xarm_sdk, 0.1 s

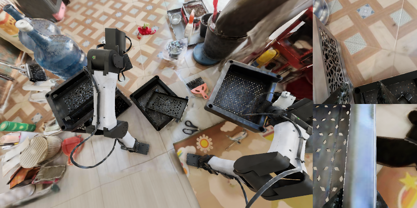R 380 -493 177, 66 -22 -72, -32 -95 0, 30. L 407 312 362, 51 44 -74, 58 -81 -9, 32. Camera 89 16 777, 31 15 -94, 19 -98 -10
right.set_servo_cartesian([379.6, -492.6, 177.0, -179.9, -44.0, -19.0])
right.set_gripper_position(272)
left.set_servo_cartesian([407.0, 311.7, 361.9, -173.4, -41.7, 31.1])
left.set_gripper_position(290)

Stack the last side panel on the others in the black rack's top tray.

right.set_servo_cartesian([379.5, -492.5, 176.7, -179.9, -43.8, -18.9])
right.set_gripper_position(2)
left.set_servo_cartesian([390.5, 267.3, 356.5, -176.7, -38.8, 28.6])
left.set_gripper_position(294)
